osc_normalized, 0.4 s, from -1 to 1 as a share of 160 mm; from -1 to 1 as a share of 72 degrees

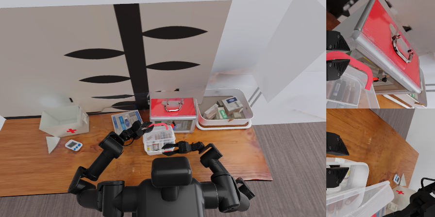R 338 4 131, 7 88 -46, 96 7 27, 24. L 494 86 215, 58 -62 -52, -80 -54 -26, 16. Camera -101 27 1339, 54 -2 -84, -5 -100 -1

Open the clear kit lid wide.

[0.037, 0.006, -0.085, 0.000, 0.000, 0.000, 0.56, 0.000, 0.000, 0.000, 0.000, 0.000, 0.000, 1.00]
